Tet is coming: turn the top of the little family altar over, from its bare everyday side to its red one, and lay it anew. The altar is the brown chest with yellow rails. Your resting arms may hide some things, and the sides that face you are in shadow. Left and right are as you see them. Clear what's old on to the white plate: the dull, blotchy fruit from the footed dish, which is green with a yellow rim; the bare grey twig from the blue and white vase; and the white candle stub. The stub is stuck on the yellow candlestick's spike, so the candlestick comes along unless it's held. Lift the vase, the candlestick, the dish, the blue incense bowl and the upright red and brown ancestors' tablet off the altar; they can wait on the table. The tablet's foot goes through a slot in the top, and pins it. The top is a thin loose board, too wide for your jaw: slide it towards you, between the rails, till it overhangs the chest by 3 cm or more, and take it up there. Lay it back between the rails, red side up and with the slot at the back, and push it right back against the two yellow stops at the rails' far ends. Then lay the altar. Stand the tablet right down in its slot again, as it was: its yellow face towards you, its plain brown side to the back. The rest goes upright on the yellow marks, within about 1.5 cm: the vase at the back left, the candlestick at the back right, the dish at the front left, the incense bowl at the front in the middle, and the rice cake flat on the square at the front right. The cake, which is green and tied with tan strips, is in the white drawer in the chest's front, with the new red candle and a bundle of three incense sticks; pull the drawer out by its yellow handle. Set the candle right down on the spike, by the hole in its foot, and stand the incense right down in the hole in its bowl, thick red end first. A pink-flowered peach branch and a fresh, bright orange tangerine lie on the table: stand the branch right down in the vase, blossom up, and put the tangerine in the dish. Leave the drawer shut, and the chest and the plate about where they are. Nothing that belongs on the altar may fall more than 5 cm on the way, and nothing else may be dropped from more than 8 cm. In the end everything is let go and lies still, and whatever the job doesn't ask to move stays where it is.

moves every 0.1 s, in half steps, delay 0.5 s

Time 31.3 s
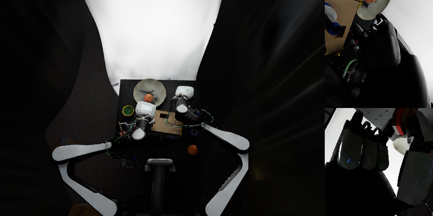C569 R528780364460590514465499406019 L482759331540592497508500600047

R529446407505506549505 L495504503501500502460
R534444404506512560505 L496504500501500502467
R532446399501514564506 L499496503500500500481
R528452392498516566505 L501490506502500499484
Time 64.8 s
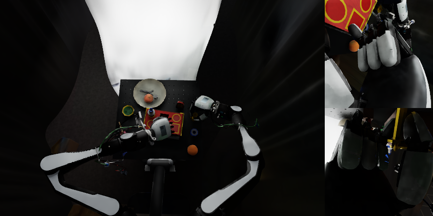C569 R547787346431552450560501420010 L497766320505600503597494525036

R377476475499460494493
R409528475493468486493 L497502504
R454560476489476483493 L496500506
R487552491492490488493 L496498505
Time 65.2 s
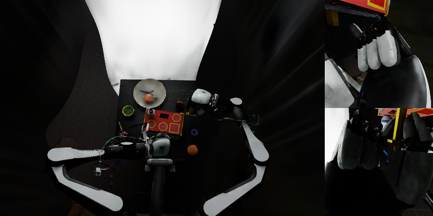C569 R538765345435551443570510429010 L499780311502598522599501488036

R499536503497498495493 L497498504
R496512505
R496502502
hold
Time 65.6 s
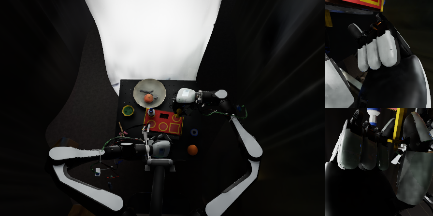C569 R522762340452553430584505446010 L500780310505597525599499484036

hold
hold
hold
hold
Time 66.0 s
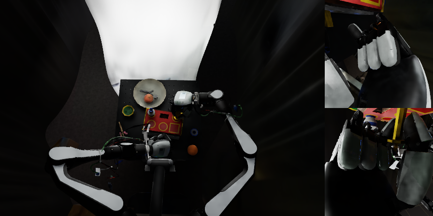C569 R522769340456554428585500448010 L500780311505597525599499485036

hold
R500504500 L498528510
R500508500 L497554517499498503500
R500506500500500500527 L498554514
